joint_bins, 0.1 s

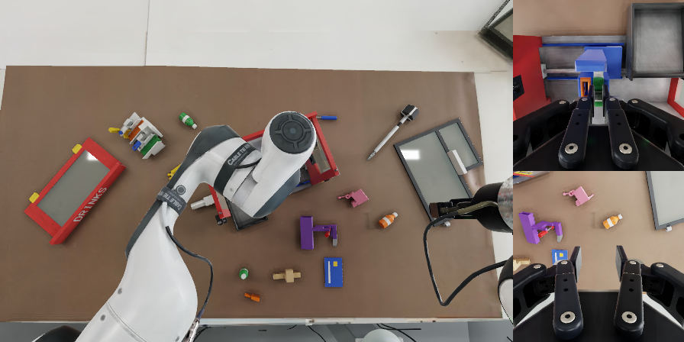R joints 10 -18 -5 -111 -2 93 3, 456 -361 340, -1 0 -100, 7 -100 0, 40. L joints -43 32 1 -74 -2 106 122, 559 -46 143, -3 -1 -100, -34 94 0, 12. Camera 451 20 890, 14 -2 -99, 0 -100 2

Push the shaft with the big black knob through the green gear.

127 130 125 127 131 133 127 115 128 128 128 128 128 128 128 0
